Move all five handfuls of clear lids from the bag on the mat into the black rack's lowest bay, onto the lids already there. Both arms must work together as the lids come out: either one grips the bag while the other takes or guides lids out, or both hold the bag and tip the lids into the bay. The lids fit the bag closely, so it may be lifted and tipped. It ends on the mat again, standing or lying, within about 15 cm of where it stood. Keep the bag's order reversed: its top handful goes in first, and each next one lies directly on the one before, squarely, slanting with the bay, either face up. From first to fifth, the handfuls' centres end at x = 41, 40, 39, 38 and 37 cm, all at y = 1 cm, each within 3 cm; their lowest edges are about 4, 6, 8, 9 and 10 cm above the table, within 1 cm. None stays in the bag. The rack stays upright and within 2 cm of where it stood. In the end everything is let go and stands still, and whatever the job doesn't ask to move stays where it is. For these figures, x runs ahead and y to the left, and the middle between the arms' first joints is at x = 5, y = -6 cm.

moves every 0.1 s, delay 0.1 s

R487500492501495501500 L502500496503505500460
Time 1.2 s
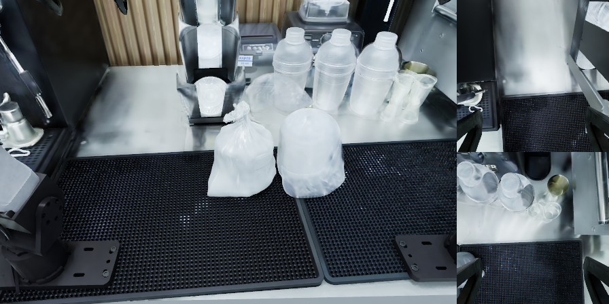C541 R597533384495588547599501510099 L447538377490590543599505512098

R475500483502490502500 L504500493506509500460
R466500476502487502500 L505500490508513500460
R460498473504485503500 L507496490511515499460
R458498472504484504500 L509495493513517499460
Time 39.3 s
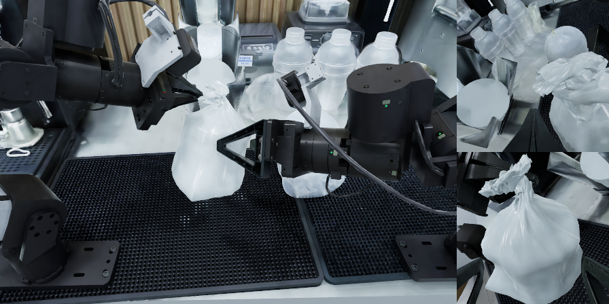C541 R506569334413525542548550572096 L490563353574539555540539417000

R508499517517523498500 L505534493506522503500
R507498517518523497500 L505533493507523502500
R506497517518524497508 L505532492507523501500
R505496517517523496500 L505532490508523500500
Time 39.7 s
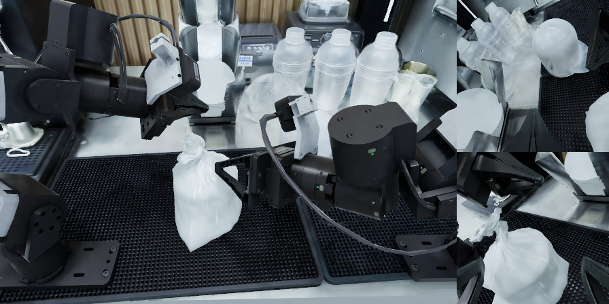C541 R506576333422526557563531572094 L492570355582537544525547415000

R502495516517523497500 L504532489508523499500
R502499516516521496500 L504533489508521498500
R505509515515520493500 L503533490508520498500
R509519515513516489500 L502531490507516498500
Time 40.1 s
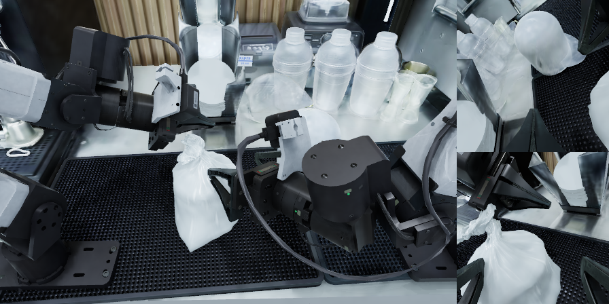C541 R504578333432519571574520565093 L494579357589533531509554416000

R511525516512513486500 L501528490506513498500
R512526516510510484500 L499522489503509498500
R512529515509507482500 L497521489501506499500
R512530515508505480500 L496520490500504499500
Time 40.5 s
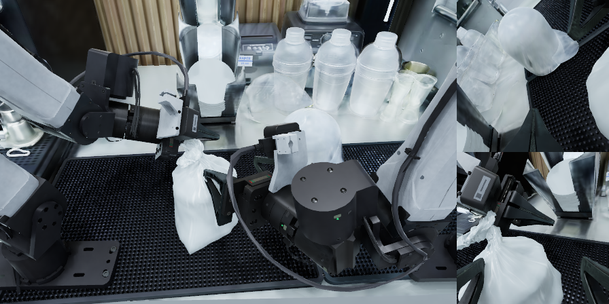C541 R503579333439511578578520559093 L496585357593528524502561421000

R512532515508505478500 L495522489497503500500
R512534515508504476500 L494522489496502501500
R512537515508504475500 L493524487494502502500
R512537515508504474500 L493524485493502503500
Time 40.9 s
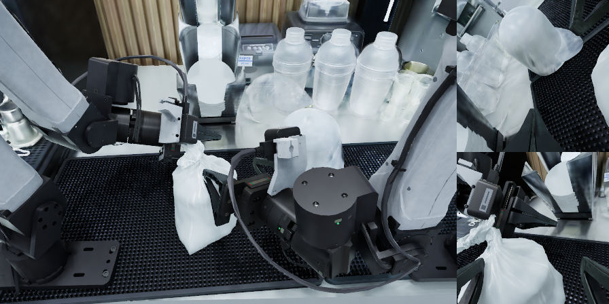C541 R503580333439508579579522558093 L497587359594524525503566425000

R513539515509504472500 L493523486492502503500
R514540515509503470500 L493521486492501503500
R514541515509503469500 L493521486492501503500
R514542515509503468500 L492521486491501503500
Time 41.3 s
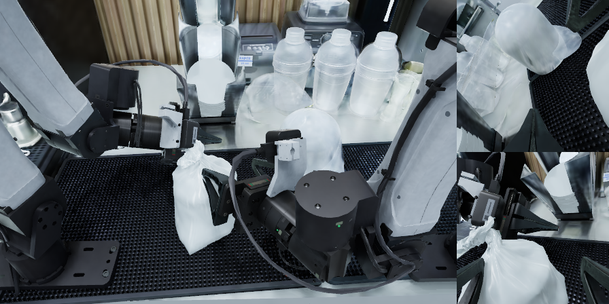C541 R503580333440506580578525557093 L497589359594523525503568426000

R515542515509503468500 L492520486491501503500
R515542515508503468500 L492519486490501504500
R515542515508503467500 L492519485490501504500
R515542515508503467500 L492519485490501504500
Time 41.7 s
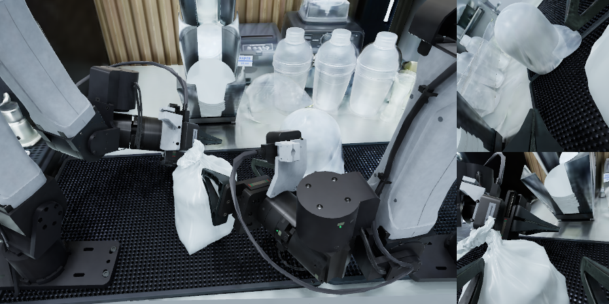C541 R503580333440505580578525557093 L497589359594522525503568427000

R515542515508503467500 L492519485489501504500
R515542515508503467500 L492519485489501504500
R515542515508503467500 L492519485489501504500
R515542515508503467500 L492519485489501504500
R515542515508503467500 L492519485489501504500
R515542515508503467500 L493518486490501504500
R515542515508503467500 L495515489491500503500
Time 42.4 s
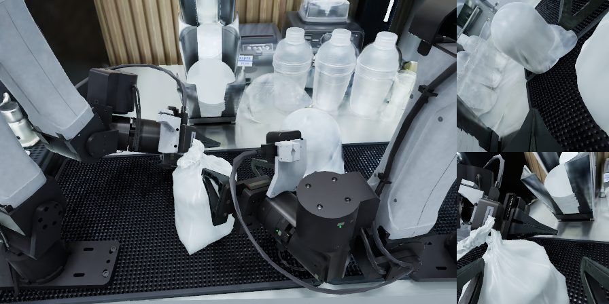C541 R502580333440505580578525557093 L496591358594524524502567425000

R515542515508503467500 L497511492493500503500
R515542515508503467500 L498509494494501502500
R515542515508503467500 L498509494494501502500
R515542515508503467500 L498508494495501502500
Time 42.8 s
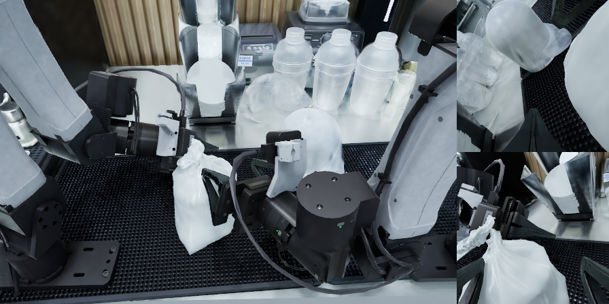C541 R502580333440505580578525557093 L495592357594525523502565424000

R515542515508503467500 L498508495495500502500
R515542515508503467500 L498508495495500502500
R515542515508503467500 L498508495495500502500
R515542515508503467500 L498508495495500502500
R515542515508503467500 L498508495495500502500
R515542515508503467500 L498508495495500502500
R515542515508503467500 L498508495495500502500
R515542515508503467500 L499507496496500502500
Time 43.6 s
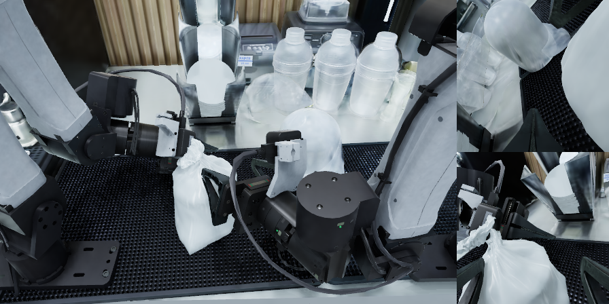C541 R502580333440505580578525557093 L495592356594526523501564423000

R515542515508503467500 L499505496497500501500
R515542515508503467500 L500504497
R515542515508503467500 L500503498
R515542515508503467500 L500503498
